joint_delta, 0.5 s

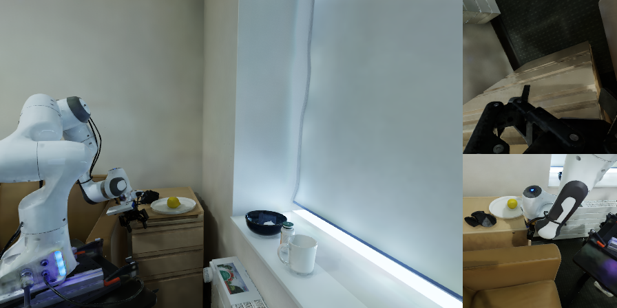R joints 71 55 -28 -119 20 166 1, 465 301 136, 20 -21 -96, -48 83 -29, 85. Camera -207 -846 709, 78 61 -13, 62 -79 0

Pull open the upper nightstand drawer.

R475481489431490534459499
